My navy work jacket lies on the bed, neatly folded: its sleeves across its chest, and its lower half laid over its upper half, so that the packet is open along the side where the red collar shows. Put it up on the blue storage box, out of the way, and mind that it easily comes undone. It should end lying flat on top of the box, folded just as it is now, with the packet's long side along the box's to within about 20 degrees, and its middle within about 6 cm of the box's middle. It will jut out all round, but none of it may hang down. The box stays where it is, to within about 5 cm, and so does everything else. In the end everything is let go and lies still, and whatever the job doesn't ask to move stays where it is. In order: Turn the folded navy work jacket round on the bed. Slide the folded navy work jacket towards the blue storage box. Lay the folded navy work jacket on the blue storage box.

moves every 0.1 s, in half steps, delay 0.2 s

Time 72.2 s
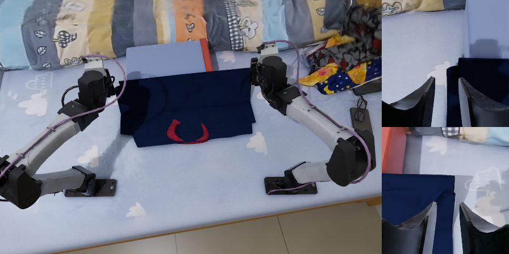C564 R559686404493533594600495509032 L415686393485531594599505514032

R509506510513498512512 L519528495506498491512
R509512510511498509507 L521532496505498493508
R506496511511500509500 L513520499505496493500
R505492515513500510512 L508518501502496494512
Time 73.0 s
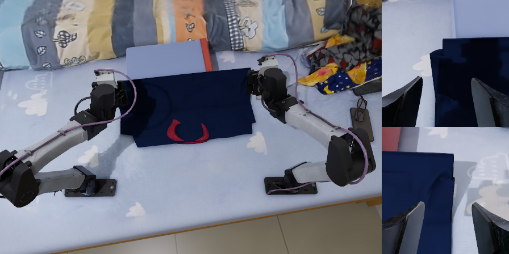C564 R561699403491536593599498511059 L422697390491532594600503508059

R505496515509500506500 L504514502502496496500
R505498515509502506500 L504512502502496496500
R505498515509502506500 L502514501
R505498515507502505500 L502516501
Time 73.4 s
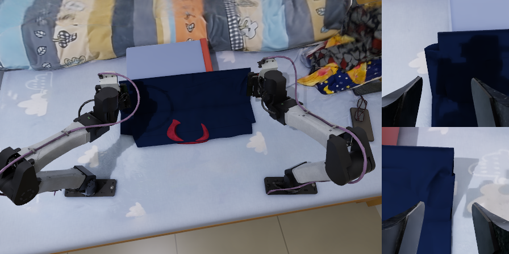C564 R562702402490536593599498512059 L424701389492532594600504507059

R505490515509502506500 L499512502
R505486515509502506500 L498506504499494497500
R503484514509502504500 L497502503499494497500
R503482514509502504500 L497500503501494498500
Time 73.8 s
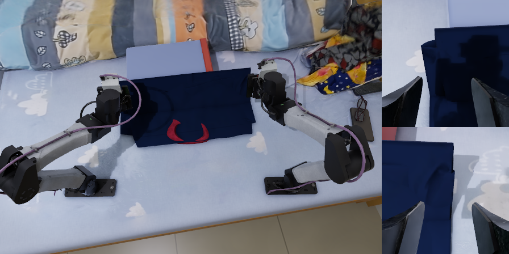C564 R562705402490537592599498512059 L425703389493532594600503507059

R503482514509502504500 L497498503501494498500
R503484514509502504500 L495498502501494498500
R504486512507502503500 L497498503
R503490508 L497498503
